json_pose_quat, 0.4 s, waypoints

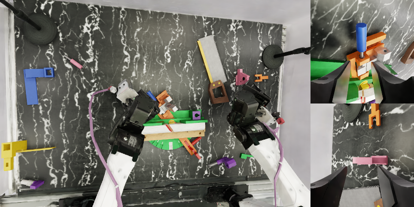R 486 -312 89, 50 -75 -42, -68 -4 -73, 51. L 410 73 59, 45 -33 -83, 52 -66 54, 33. Camera 458 179 723, -6 -18 -98, 2 -98 18
{"right": {"position": [0.486, -0.312, 0.089], "rotation": [0.011, 0.484, -0.691, 0.537], "gripper": 0.051}, "left": {"position": [0.410, 0.073, 0.059], "rotation": [0.244, 0.897, 0.334, 0.158], "gripper": 0.033}}

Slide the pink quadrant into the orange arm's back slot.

{"right": {"position": [0.497, -0.320, 0.073], "rotation": [0.001, 0.489, -0.691, 0.532]}, "left": {"gripper": 0.034}}
